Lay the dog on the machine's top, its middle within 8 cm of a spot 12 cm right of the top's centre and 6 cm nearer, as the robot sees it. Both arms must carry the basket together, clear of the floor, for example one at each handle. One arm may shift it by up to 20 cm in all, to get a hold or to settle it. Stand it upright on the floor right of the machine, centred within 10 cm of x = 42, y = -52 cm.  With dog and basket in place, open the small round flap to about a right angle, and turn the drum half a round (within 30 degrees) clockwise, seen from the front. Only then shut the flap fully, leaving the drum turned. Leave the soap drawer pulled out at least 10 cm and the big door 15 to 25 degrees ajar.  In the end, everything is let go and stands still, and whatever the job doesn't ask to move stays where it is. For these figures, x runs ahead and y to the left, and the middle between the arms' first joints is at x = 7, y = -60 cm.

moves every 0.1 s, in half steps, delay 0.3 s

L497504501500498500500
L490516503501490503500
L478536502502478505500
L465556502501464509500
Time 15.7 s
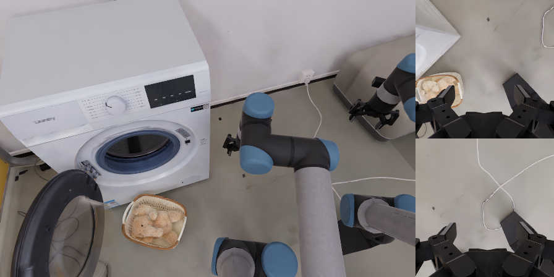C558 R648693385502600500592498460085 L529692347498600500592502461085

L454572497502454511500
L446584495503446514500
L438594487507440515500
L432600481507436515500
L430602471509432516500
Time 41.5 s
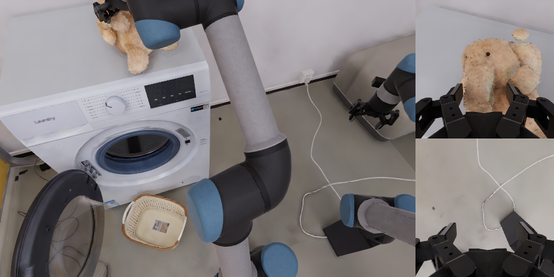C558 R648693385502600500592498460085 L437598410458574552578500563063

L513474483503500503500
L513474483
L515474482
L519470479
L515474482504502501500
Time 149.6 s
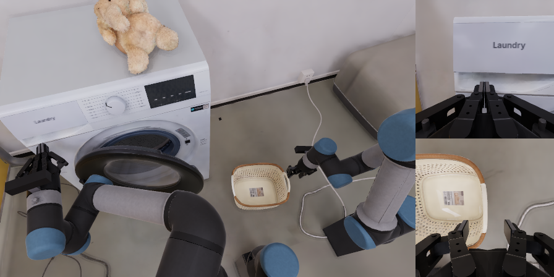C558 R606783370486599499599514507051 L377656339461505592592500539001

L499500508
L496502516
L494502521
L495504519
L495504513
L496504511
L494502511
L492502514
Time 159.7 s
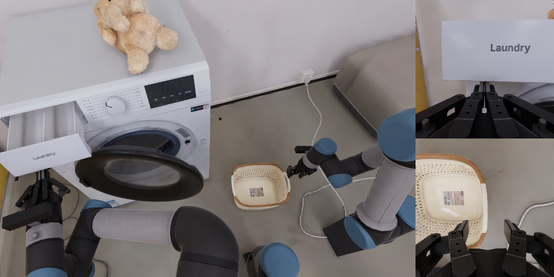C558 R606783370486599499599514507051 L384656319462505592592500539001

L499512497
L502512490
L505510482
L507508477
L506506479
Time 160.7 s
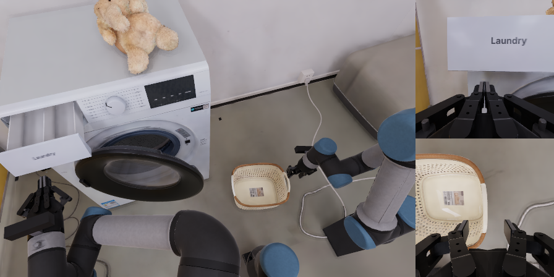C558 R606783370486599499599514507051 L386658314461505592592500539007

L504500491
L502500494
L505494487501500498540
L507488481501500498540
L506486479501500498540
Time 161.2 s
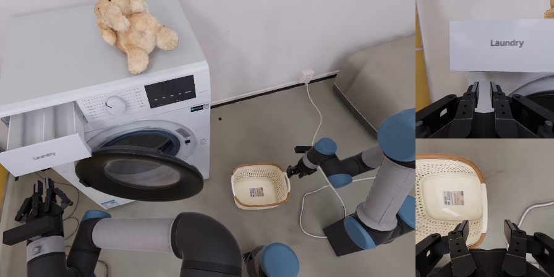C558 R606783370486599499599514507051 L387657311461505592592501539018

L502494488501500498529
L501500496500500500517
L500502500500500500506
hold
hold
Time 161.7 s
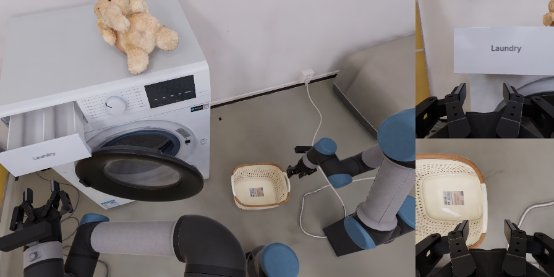C558 R606783370486599499599514507051 L388655308461505592592500539057

hold
hold
hold
hold
hold
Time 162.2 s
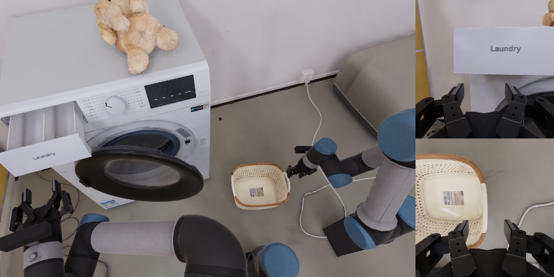C558 R606783370486599499599514507051 L388655308461505592592501539060

hold
hold
hold
hold
hold
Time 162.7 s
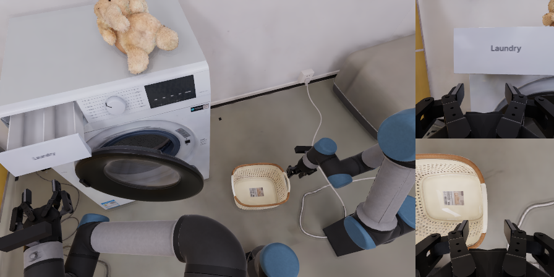C558 R606783370486599499599514507051 L388655308461505592592500539060

hold
hold
hold
hold
hold
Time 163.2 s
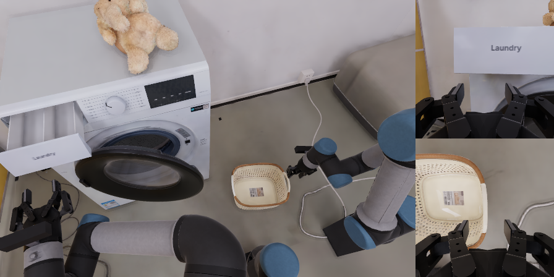C558 R606783370486599499599514507051 L388655308461505592592500539060

done
